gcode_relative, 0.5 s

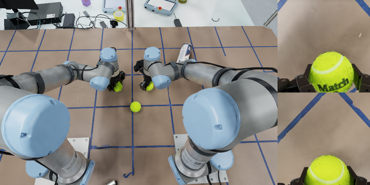R 430 -109 49, -1 0 -100, 71 -70 0, 64. L 429 92 50, 0 0 -100, 71 -71 0, 64. Camera -27 -24 888, 44 -2 -90, -4 -100 1

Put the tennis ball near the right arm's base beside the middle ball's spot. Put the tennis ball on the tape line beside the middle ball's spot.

T1 G91 G1 X0.0 Y-0.6 Z-3.6 A0.0 B0.0 C0.0 S24.8
T2 G91 G1 X-0.2 Y0.0 Z-4.8 A0.0 B0.0 C0.0 S24.0
